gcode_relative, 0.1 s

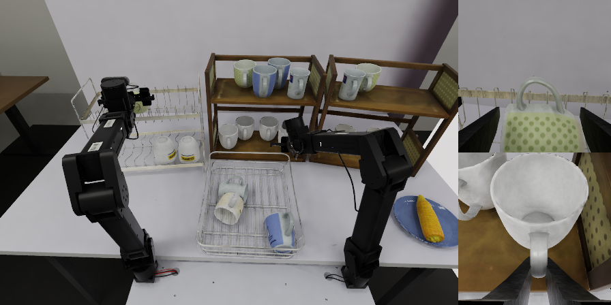R 459 -174 81, 76 -3 -64, -4 -100 0, 13. L 455 411 315, 97 20 -10, 20 -98 -2, 75. Camera -322 50 704, 76 2 -65, 2 -100 0

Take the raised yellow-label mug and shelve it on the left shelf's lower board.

T1 G91 G1 X0.7 Y0.2 Z1.7 A0.2 B-0.4 C-0.2 S33.8
T2 G91 G1 X0.0 Y0.0 Z0.0 A0.0 B0.0 C0.0 S74.3
